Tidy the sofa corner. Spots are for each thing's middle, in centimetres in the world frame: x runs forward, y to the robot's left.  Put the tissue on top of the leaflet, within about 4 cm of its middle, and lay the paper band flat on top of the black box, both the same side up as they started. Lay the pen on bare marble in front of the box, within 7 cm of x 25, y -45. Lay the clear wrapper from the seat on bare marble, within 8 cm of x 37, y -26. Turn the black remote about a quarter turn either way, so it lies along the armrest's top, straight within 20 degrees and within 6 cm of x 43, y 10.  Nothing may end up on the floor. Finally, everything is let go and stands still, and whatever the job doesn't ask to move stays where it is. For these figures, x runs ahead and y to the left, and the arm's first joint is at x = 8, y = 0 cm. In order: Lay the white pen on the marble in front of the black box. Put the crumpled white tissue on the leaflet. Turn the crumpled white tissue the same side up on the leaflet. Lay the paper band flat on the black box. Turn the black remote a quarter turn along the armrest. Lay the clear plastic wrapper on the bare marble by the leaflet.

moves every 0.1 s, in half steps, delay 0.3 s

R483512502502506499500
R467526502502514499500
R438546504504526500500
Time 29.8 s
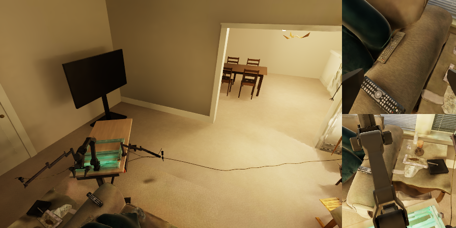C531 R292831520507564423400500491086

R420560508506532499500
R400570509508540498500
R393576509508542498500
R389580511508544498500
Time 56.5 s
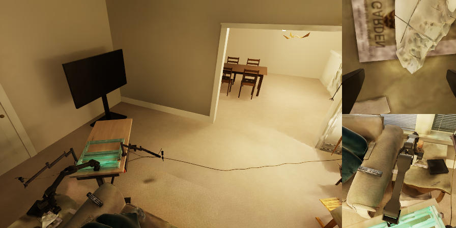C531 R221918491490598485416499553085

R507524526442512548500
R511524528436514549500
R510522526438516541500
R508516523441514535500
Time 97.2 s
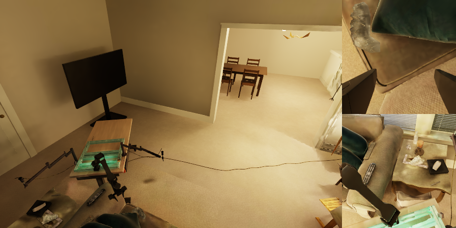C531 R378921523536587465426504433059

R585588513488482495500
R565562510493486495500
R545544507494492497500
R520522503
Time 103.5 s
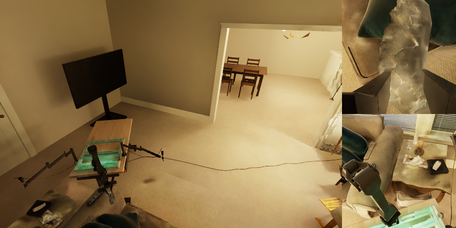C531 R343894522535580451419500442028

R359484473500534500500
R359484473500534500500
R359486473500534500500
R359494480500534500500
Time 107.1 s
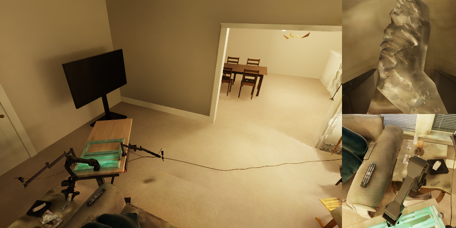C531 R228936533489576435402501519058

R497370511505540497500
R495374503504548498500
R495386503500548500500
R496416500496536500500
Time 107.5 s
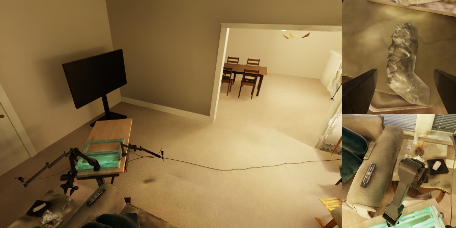C531 R228913536480577439405501532058

R496440500496526500500
R497472499498512501500
R499490498
hold
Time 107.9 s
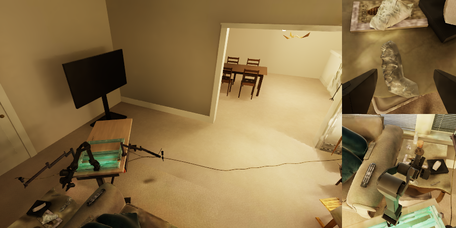C531 R227896536465577446417500555058

hold
hold
hold
hold
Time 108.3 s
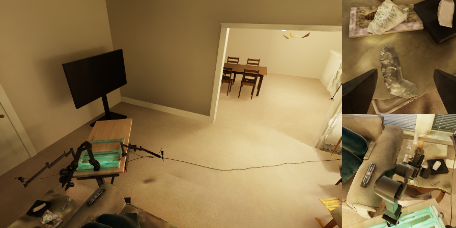C531 R227895536463577447418500557058

hold
hold
hold
hold
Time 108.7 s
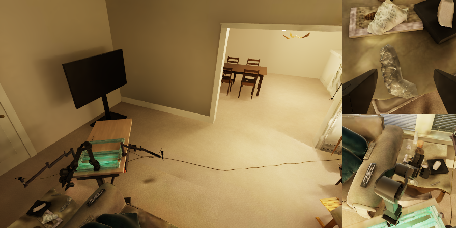C531 R226894536463576447418500557058

hold
hold
hold
hold
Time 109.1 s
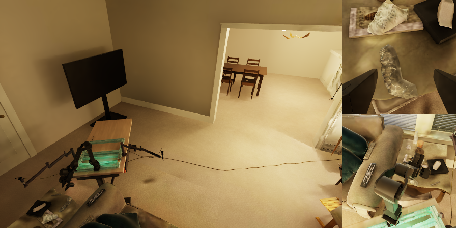C531 R226894536463576447418500557058

done
